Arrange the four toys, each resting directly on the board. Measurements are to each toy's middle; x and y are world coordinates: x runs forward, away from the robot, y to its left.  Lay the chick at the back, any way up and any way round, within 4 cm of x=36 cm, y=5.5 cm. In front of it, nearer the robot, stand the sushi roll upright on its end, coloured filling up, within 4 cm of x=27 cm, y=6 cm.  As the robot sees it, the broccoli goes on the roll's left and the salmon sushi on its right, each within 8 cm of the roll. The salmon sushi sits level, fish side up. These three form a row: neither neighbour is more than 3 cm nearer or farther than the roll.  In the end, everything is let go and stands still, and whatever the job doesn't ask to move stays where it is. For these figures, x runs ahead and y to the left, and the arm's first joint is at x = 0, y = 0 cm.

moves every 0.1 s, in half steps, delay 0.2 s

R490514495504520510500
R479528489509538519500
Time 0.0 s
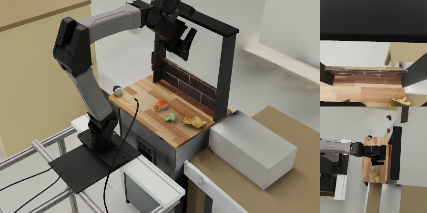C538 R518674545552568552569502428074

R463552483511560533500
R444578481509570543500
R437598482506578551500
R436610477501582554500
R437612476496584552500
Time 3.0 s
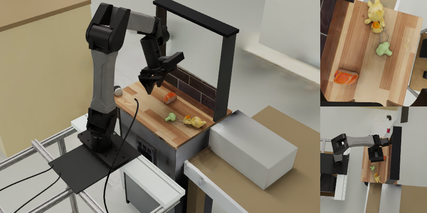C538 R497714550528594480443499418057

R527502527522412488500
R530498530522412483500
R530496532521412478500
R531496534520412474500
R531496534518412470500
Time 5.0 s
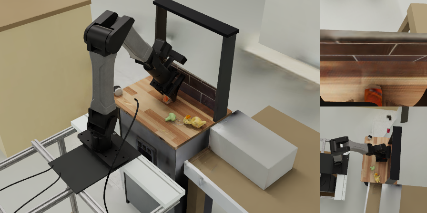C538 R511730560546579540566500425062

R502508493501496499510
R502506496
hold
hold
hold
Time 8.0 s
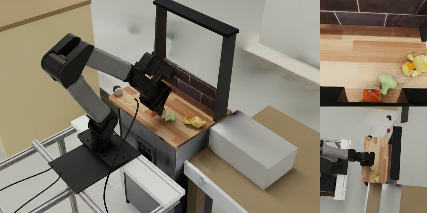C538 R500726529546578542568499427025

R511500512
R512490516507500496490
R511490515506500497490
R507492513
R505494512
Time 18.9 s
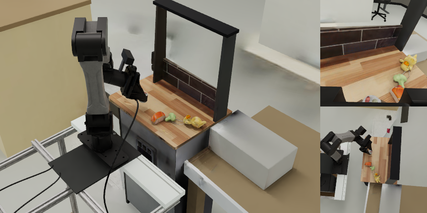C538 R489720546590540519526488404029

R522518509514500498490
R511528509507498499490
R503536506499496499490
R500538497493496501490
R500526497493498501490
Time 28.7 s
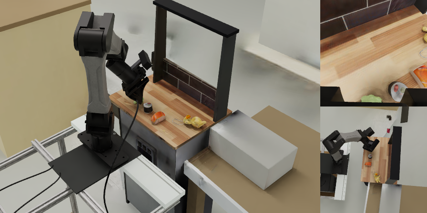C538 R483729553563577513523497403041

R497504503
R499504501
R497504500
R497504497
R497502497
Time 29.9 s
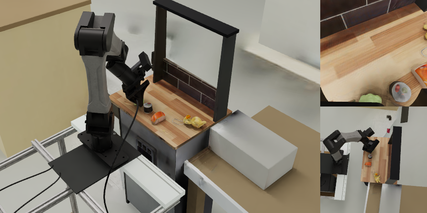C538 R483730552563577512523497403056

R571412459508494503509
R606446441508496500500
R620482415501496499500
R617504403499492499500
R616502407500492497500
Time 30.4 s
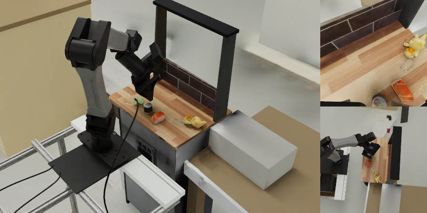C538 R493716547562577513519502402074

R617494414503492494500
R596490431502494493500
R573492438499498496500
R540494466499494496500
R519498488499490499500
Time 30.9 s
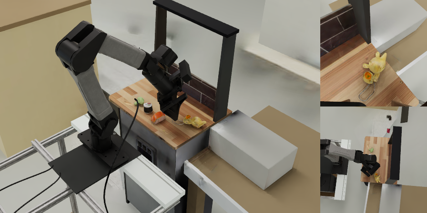C538 R516720523562579504508500400074

R507498499499490499500
R503500500497492500500
hold
hold
hold
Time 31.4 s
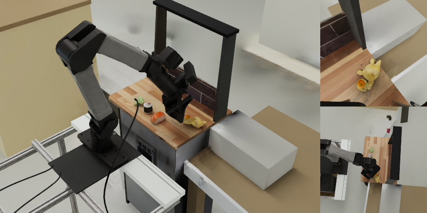C538 R520719519563578505509499400074

hold
hold
hold
hold
hold
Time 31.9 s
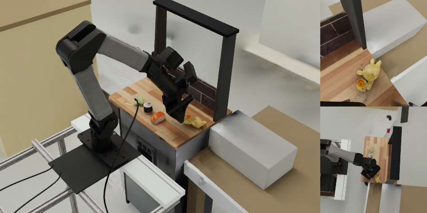C538 R520719519563578506511498401074

R532502508504500496500
R564504520507498493500
R591512522507500493500
R611506529509500489500
R599502531511500485500
R575506529511500485500
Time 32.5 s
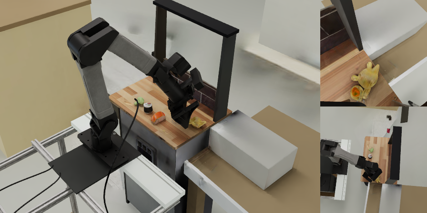C538 R526725518560580504510498401074

R539514519505500490500
R520520507500500494500
R514510503
R510502502
R506498500500500497480
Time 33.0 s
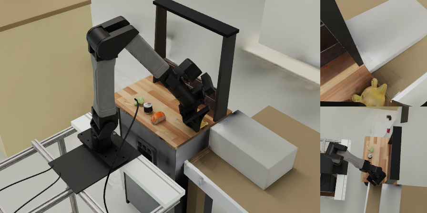C538 R535731520562578505509499400074

R503498500499502499480
R501500499500502500492
R501500499500502500508
hold
hold
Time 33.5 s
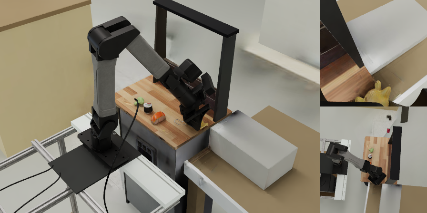C538 R535731521563578506509500400055

hold
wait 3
R500498500500500500460
R500498500500500500460
R500498500500500500460
R500498500500500500460
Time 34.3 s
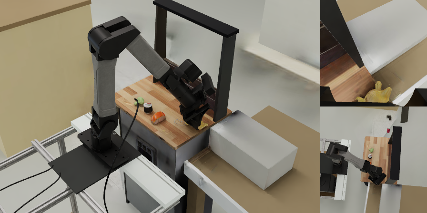C538 R535731521563578506509500400044

R500498500500500500460
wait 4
R493474495497502503490
R486448491495504507490
R470422509503510494490
R459400532512516478490
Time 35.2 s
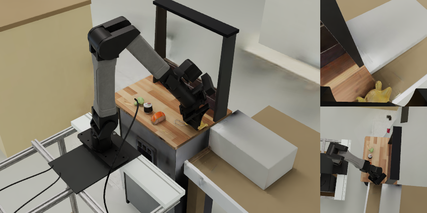C538 R535731520562578505509499400044

R431428564514520477490
R400470583509520483490
R400518586493524507490
R413534580479530519490
R454530586478530517490
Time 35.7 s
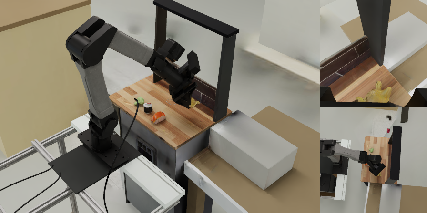C538 R525716534570570510507507401044

R479518598487524509490
R494524573497516500490
R502534547503510494490
R495544510499506499490
R493544501497502500490
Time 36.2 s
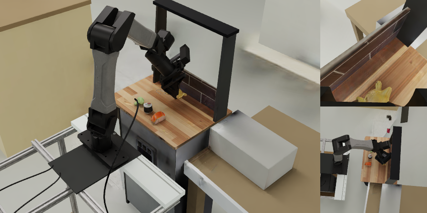C538 R518723555564577499499500400044

R492532500
R492522500
R494512503
R495508507
R494510505
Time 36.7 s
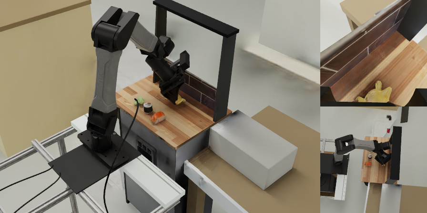C538 R517728554562578496497498400044

R494510505
R494512503500500497521
R497514500499500499521
R501508499499502499521
R503504500
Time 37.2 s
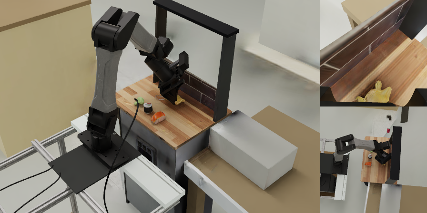C538 R516730555563578497497498400052

hold
hold
hold
R496470490494500500500
R491440481490498504500
R474404472494492503511
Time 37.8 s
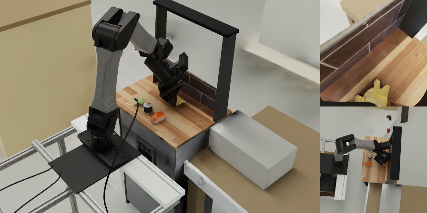C538 R516731555563578496497498400063

R464368473506486500511
R426370446513472502506
R390402413509460510500
R363448384492454532500
R359472379475450550500
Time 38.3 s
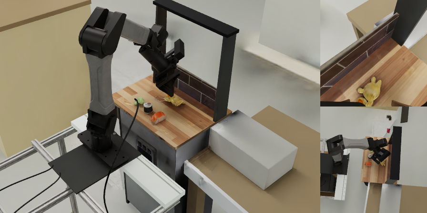C538 R511713550566575504502504400074

R404480419475462547500
R439486445479472539500
R465488467485482528500
R481484485494488517500
R485486492497490511500
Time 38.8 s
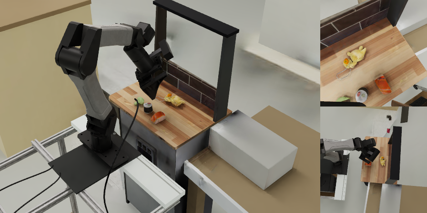C538 R495707536551586511520500402074

R488488492495492510500
R490488493497492508500
R492488494498492507500
R493488495500494506500
R494490497
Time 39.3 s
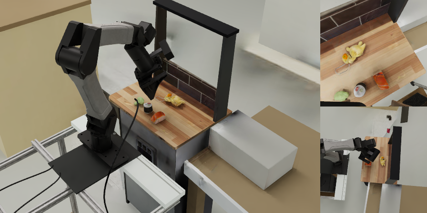C538 R493706535546588510524499403074

R497492500
R500494500
hold
hold
hold
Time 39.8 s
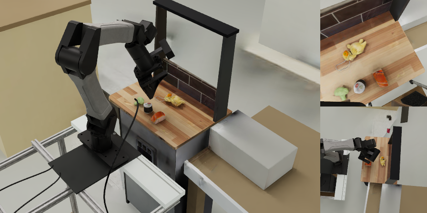C538 R492705534543590510526498403074

hold
hold
hold
hold
hold
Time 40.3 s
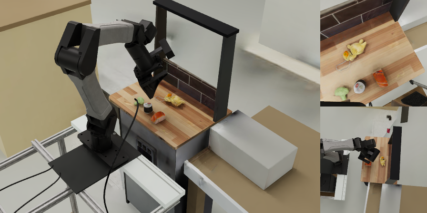C538 R492705534543590510526499403074

hold
hold
hold
hold
hold
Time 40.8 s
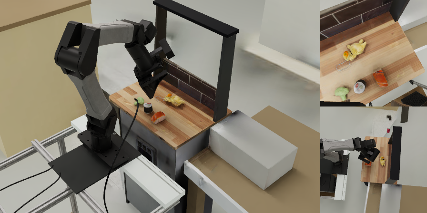C538 R492705534543590510526499403074

hold
hold
hold
hold
hold
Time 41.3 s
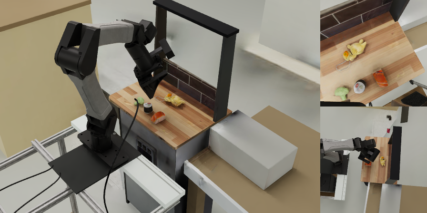C538 R492705534543590510526499403074

done
